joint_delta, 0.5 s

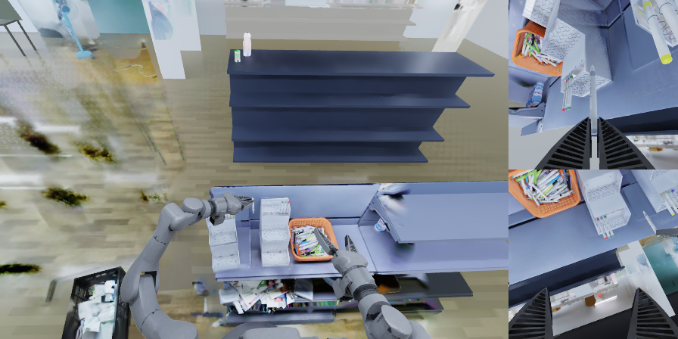R joints -112 -56 125 -166 -3 21 66, 347 -260 547, 93 3 -36, 10 94 32, 119. L joints -3 48 22 -116 105 -74 9, 600 23 427, 51 -69 -51, 80 59 0, 9. Camera -58 57 1309, 70 -5 -71, -5 -100 2

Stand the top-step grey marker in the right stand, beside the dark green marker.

L388363671592456557357495
